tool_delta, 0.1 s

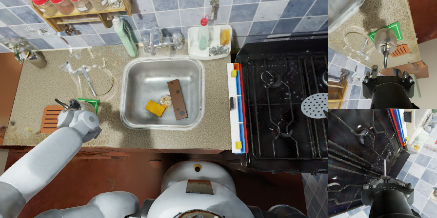R 498 833 190, -11 56 82, -51 -74 44, 5. L -523 723 228, -64 64 42, -55 0 -84, 54. Camera 1363, -15 95 27, 99 16 0

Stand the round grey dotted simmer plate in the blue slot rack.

R517533517504504489495 L500500500500500500501
